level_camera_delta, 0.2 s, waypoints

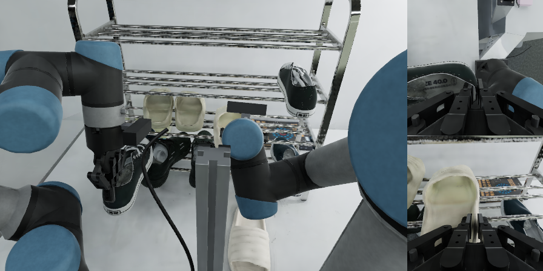R 117 436 639, 16 53 83, 98 0 -19, 9. L -197 423 403, -5 97 -25, -11 -26 -96, 6. Camera 693, 0 57 82, 100 0 0

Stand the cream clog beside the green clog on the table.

R501500489500500500492 L500500500500500500494
